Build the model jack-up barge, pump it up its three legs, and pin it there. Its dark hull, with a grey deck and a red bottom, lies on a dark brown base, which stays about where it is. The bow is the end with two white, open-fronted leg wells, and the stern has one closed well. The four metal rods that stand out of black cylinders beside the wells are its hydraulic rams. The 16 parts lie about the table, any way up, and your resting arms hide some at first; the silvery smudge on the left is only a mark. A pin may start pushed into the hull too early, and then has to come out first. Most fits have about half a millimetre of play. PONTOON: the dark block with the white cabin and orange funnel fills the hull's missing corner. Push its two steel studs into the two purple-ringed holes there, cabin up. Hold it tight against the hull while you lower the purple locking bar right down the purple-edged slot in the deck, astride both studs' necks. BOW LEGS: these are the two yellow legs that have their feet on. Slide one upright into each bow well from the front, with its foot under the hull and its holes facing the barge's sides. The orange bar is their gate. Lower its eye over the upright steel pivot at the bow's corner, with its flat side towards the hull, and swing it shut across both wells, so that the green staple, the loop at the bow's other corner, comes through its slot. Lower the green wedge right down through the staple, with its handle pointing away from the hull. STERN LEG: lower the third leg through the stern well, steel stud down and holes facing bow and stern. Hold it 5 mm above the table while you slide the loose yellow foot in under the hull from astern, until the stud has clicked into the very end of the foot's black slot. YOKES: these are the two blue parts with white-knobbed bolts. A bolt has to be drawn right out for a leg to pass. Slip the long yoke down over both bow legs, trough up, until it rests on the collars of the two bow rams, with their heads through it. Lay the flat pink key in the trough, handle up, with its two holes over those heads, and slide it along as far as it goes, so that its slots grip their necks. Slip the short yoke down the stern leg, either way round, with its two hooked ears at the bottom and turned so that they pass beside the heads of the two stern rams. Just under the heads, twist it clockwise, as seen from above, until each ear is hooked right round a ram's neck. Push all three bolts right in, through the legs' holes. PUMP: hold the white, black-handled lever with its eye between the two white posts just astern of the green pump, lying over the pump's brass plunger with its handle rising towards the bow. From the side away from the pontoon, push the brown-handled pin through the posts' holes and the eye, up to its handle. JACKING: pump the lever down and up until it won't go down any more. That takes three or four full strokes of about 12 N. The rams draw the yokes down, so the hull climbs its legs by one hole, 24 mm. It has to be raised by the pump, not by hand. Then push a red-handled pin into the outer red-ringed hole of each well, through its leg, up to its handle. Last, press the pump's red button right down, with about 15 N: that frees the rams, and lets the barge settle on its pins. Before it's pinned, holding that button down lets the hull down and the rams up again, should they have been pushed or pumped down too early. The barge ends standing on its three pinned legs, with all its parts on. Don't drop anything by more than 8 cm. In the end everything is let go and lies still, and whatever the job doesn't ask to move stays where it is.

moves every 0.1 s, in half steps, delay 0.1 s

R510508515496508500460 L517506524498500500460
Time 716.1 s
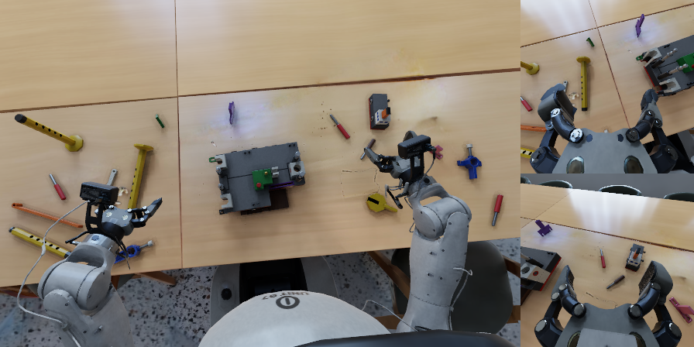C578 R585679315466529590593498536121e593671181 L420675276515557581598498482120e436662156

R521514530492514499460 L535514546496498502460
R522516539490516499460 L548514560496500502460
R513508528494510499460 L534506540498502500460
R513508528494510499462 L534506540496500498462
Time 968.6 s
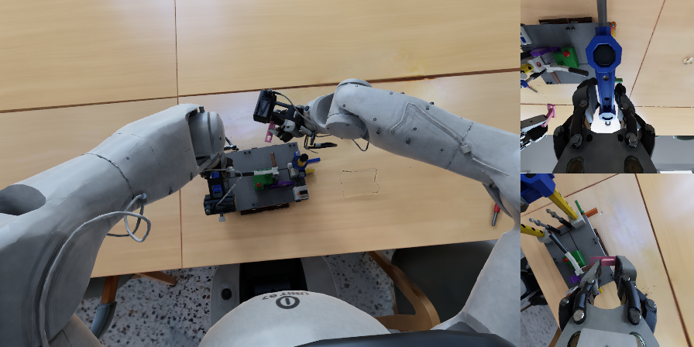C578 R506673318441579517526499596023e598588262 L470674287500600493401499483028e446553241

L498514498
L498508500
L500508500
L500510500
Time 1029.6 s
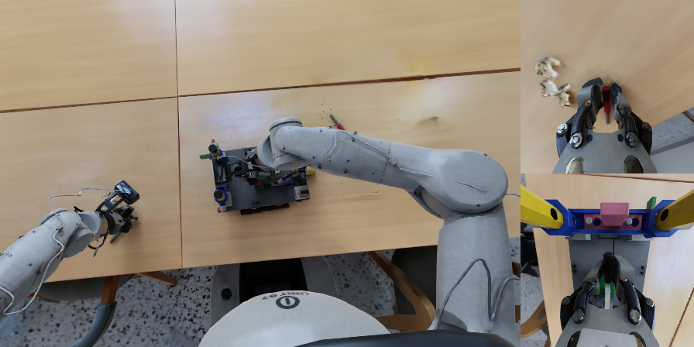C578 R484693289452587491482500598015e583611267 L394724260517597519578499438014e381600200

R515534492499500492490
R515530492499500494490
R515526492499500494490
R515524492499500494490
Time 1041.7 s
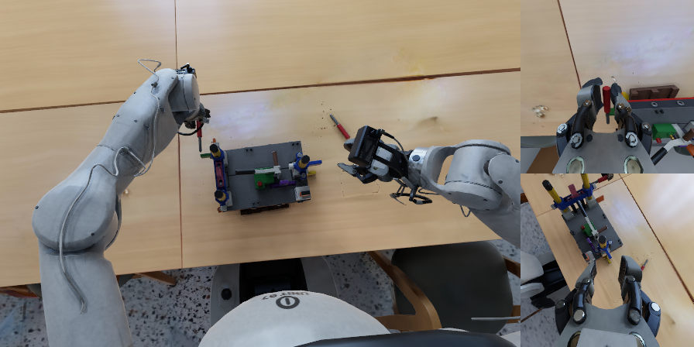C578 R546651292432566531538496592041e643606213 L454696334499598519599499511014e429607253

R559508493494516499500 L554526504500494500490
R571508496494518499500 L570532502500496500490
R569514494494518499500 L542518499
R569520492492518499500 L512506499
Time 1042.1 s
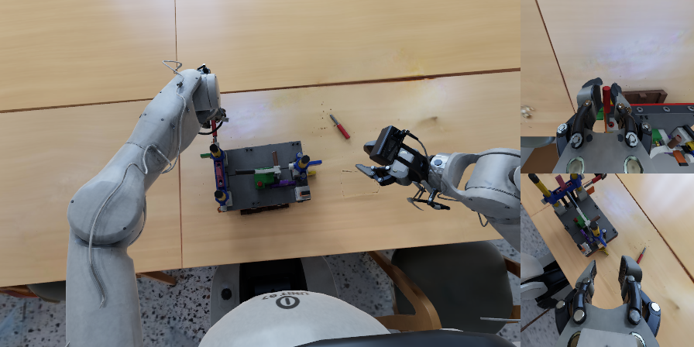C578 R559652291436568536548499588041e644607204 L465700335498598518599500514014e438610255

R570526490492518499500
R543518493494512499500
R545518495496512500500e499486470
R557522492494516497500e498482464
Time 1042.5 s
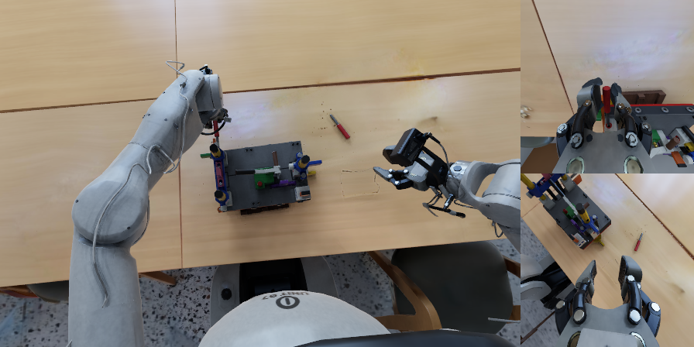C578 R570656290440570540557502582041e645607195 L465700336497598518599500514014e439611256

R574530490492520497500
R547520493494512499500
R547518495494512499500
R557524494494516499500
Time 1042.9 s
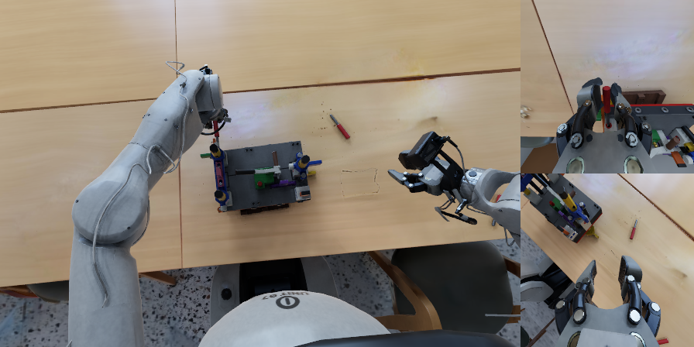C578 R581660289446572543565504576041e644604188 L465700336497598518599500514014e439611256

R571528492492520499500
R545518493496512500500
R545518493496512500500
R557524492494514497500
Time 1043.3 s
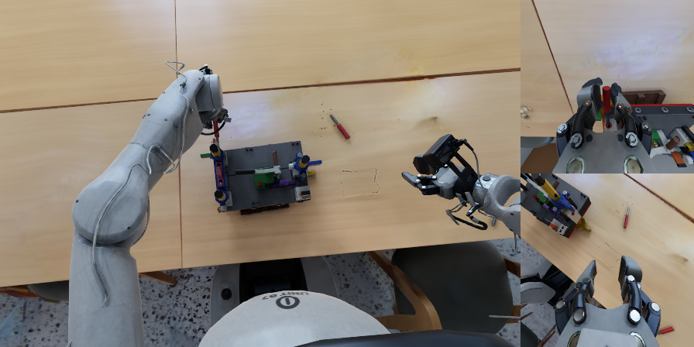C578 R592664287451574546573506568041e644603183 L465701336497598518599500514014e439611256

R573528492492518497500
R547518495494512499500
R547518495496512500500e497484492
R557522492494516499500e497482490
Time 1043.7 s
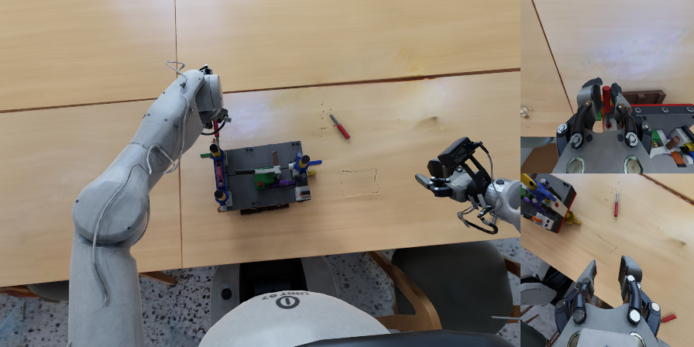C578 R603668286456576548579508560041e643602180 L465701336498598518599500514014e439611256

R574528490492520499500
R545518493496512500500
R545518493496512500500
R557522492494516499500
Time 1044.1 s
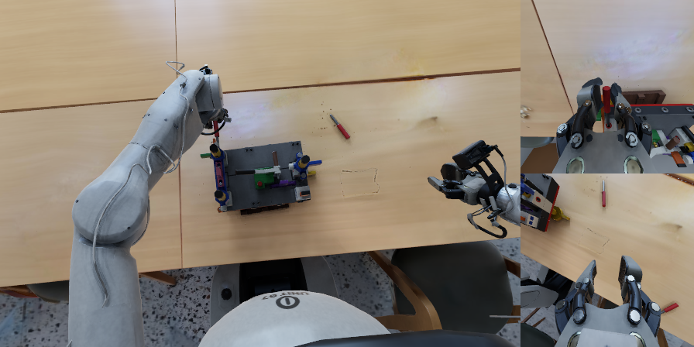C578 R614672285462578550585509552041e642600178 L465701336498598518599500514014e439611256

R572528490492520499500
R545518493494512499500
R545518495496512500500
R557522494494516499500
